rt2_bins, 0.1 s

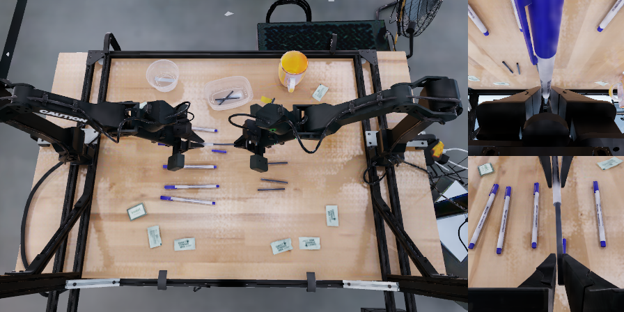R 5 -21 115, 1 76 -64, 100 -1 0, 5. L 6 86 114, -1 -76 -65, 100 -1 0, 8. Camera -309 -17 972, 31 1 -95, 1 -100 -1

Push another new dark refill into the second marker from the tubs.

0 128 129 128 128 128 128 255 128 128 128 128 128 128 255
